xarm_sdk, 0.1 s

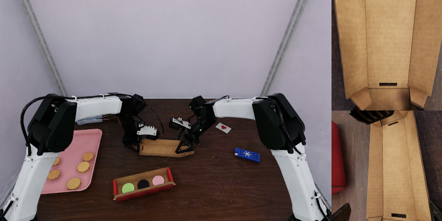R 356 -57 41, -21 69 -69, 93 -8 -37, 94. L 373 119 19, -4 -21 -98, -100 6 2, 51. Camera -161 -2 665, 77 0 -64, 0 -100 0
right.set_servo_cartesian([356.3, -57.2, 41.2, -152.0, -38.7, 66.8])
right.set_gripper_position(847)
left.set_servo_cartesian([373.3, 119.1, 19.4, 178.6, -12.2, -93.1])
left.set_gripper_position(465)

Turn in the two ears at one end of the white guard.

right.set_servo_cartesian([353.1, -51.5, 39.0, -160.3, -40.4, 71.6])
right.set_gripper_position(850)
left.set_servo_cartesian([372.5, 123.9, 15.5, 178.5, -11.1, -92.0])
left.set_gripper_position(175)
